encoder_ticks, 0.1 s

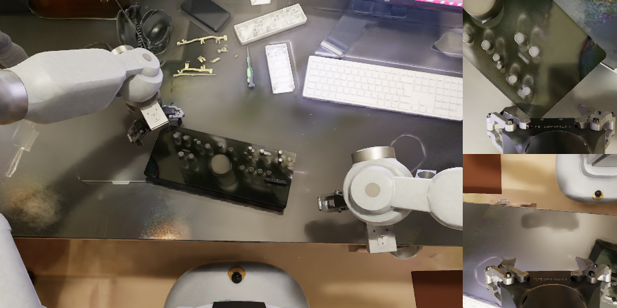R joints 56 39 -110 137 -18 13 -67, 284 -241 159, 11 -15 -98, -7 98 -16, 102. L joints 145 63 -64 -83 -14 -14 45, 481 203 24, -6 0 -100, -51 86 3, 102. Camera 144 4 962, 29 1 -96, 1 -100 -1
2688,2491,796,3609,1838,2200,1290,102,3695,2765,1325,1104,1890,1892,2563,102

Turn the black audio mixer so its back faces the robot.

2688,2492,796,3609,1838,2200,1290,102,3678,2733,1341,1056,1896,1884,2563,102
